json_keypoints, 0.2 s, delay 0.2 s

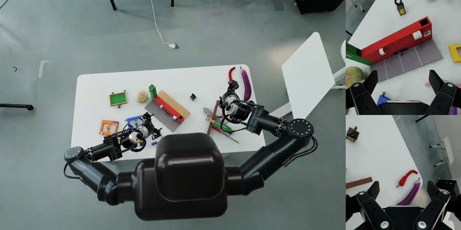R 459 -292 224, 71 -9 -70, 60 -46 66, 87. L 339 94 117, 53 -42 -74, -83 -44 -34, 87. Camera 9 17 1214, 31 -1 -95, -7 -100 -1
{"right": {"points": [374.0, -281.8, 308.2, 426.8, -267.8, 188.7, 490.9, -317.0, 259.5]}, "left": {"points": [276.1, 143.8, 205.9, 295.0, 69.7, 99.0, 384.0, 117.3, 135.7]}}

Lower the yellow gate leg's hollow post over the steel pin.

{"right": {"points": [374.0, -281.8, 308.3, 426.9, -268.0, 188.8, 490.9, -317.0, 259.7]}, "left": {"points": [239.4, 108.5, 190.3, 248.9, 24.2, 89.8, 339.6, 77.8, 110.9]}}
